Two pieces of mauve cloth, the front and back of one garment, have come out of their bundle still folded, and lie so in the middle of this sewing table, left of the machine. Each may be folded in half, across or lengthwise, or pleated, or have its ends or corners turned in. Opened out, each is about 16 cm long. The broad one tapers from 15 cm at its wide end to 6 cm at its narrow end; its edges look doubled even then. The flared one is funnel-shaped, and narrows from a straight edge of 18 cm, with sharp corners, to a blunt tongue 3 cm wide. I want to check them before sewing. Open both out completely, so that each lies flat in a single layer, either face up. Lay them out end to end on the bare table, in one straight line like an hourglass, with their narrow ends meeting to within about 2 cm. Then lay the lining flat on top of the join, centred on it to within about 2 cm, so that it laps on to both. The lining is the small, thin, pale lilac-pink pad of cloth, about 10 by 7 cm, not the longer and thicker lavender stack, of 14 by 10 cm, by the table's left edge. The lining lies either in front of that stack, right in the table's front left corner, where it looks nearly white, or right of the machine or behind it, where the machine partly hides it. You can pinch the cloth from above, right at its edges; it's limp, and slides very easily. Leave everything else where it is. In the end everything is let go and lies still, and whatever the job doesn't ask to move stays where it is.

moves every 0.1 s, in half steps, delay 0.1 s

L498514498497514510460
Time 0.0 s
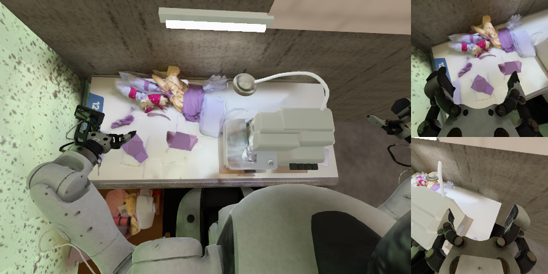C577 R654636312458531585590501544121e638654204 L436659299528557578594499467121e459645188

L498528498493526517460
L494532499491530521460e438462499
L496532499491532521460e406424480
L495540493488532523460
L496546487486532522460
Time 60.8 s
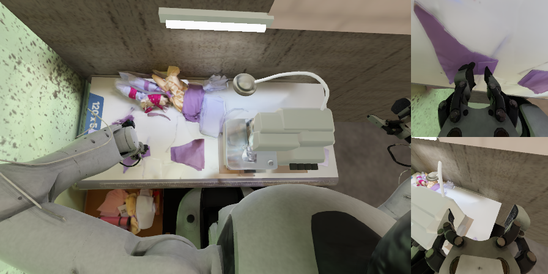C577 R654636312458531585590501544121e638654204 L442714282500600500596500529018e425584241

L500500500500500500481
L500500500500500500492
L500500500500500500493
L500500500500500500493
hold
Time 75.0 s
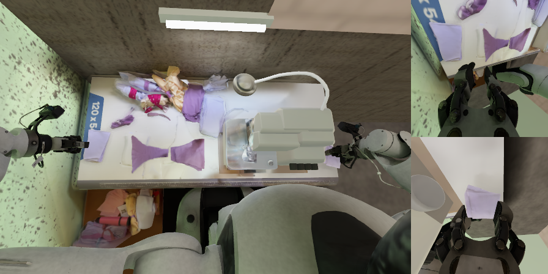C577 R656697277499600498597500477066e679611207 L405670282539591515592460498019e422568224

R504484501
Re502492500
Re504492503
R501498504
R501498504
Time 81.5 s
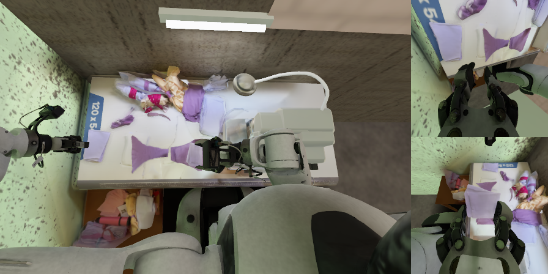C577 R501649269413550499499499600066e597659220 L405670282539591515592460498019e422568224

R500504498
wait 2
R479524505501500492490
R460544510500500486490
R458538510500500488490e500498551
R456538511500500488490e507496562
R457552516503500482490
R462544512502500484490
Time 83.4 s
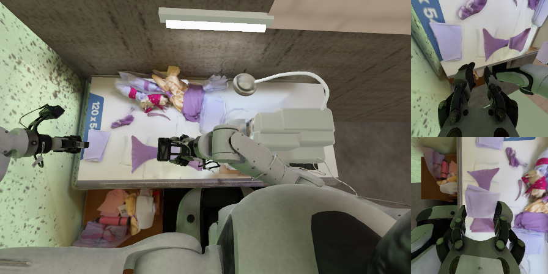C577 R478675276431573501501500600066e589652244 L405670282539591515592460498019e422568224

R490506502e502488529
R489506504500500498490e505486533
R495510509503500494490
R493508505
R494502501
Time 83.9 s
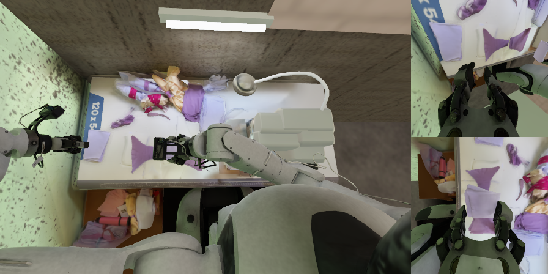C577 R476677277433574501501500600066e589650248 L405670282539591515592460498019e422568224

Re500494512
Re502494512
hold
hold
hold
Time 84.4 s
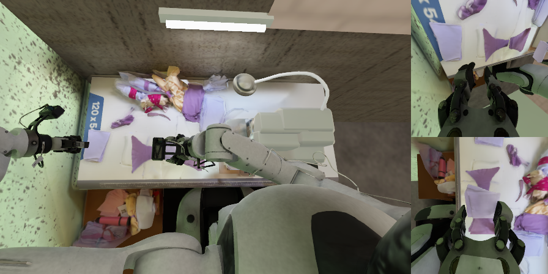C577 R476677277433574501501499600066e588650250 L405670282539591515592460498019e422568224

hold
R497530504499502492490
R493560505498506484490
R494546501500504488490
R492544501500504490490
R491560507500506486490e478482515
R494546501500504488490e483482518
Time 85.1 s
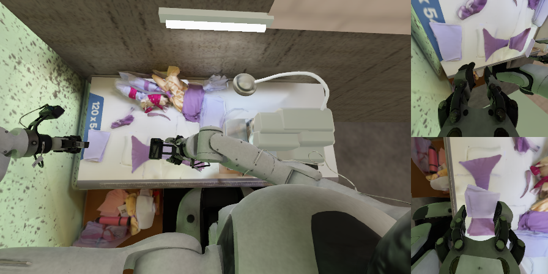C577 R475689278441581503505500600066e585648250 L405670282539591515592460498019e422568224

R493544505500504486490
R491552505500506486490
R492544501500504488490
R494536499499502492490
R494530501
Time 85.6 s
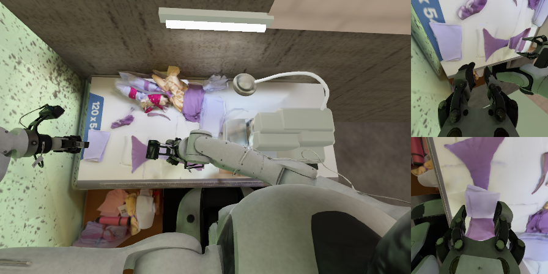C577 R474702279451587505510500600066e579644251 L405670282539591515592460498019e422568224

R496530501501502496490e488486510
R496522501e490486513
R499516504
R500514500
R498512498
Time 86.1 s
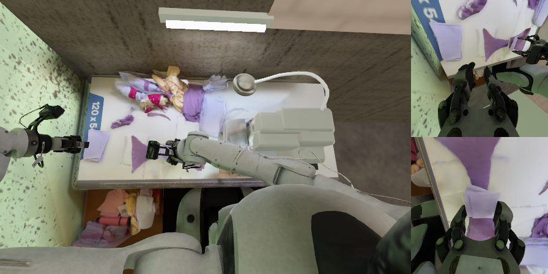C577 R473708280453588506511499599066e577642252 L405670282539591515592460498019e422568224

R498512498
R497512495
R499512496e495492507
R497510495e495490509
R501504504
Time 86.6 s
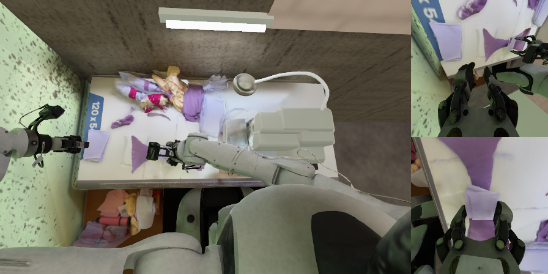C577 R473711279453588505511500599066e576642253 L405670282539591515592460498019e422568224

hold
hold
hold
R498498500500500498532
R498496500500500498532
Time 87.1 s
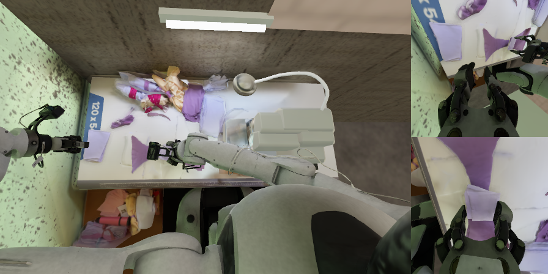C577 R473712280453588506511499599069e576641253 L405670282539591515592460498019e422568224

R498494500500500500523
R500496500500500500505
R502470498500502500500
R505442497500506500500
R507422491499506504500
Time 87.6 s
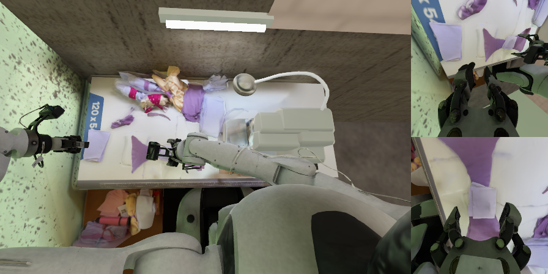C577 R474708279454589506512499599096e578641254 L405670282539591515592460498019e422568224

R518418487499506504500e537506522
R531420481501506506500e547510521
R540422478503506507500
R525458484
R507488495
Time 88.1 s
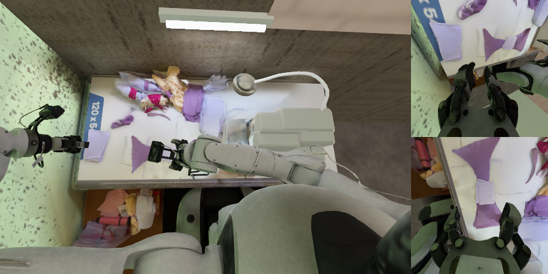C577 R479688275451587509518500598096e587644258 L405670282539591515592460498019e422568224

hold
hold
hold
hold
hold
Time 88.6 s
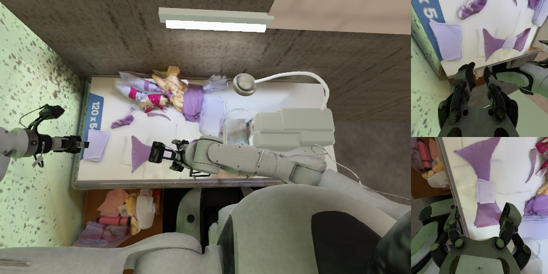C577 R480688274451587509518500598096e588645258 L405670282539591515592460498019e422568224

hold
hold
hold
hold
hold
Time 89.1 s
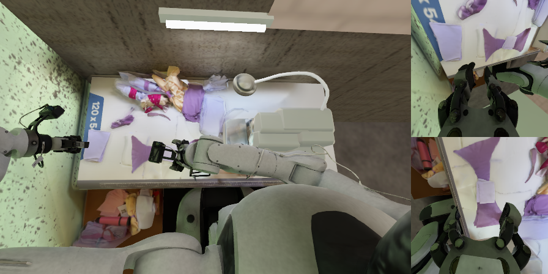C577 R480688274451587509518500598096e588645257 L405670282539591515592460498019e422568224

hold
hold
hold
hold
hold
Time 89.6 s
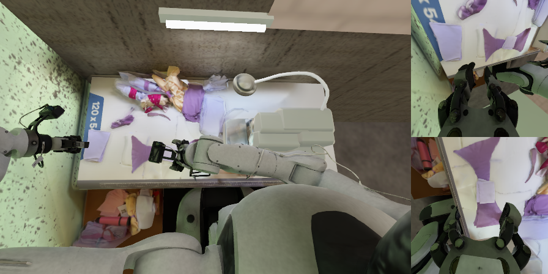C577 R480688274451587509518500598096e588645257 L405670282539591515592460498019e422568224

done
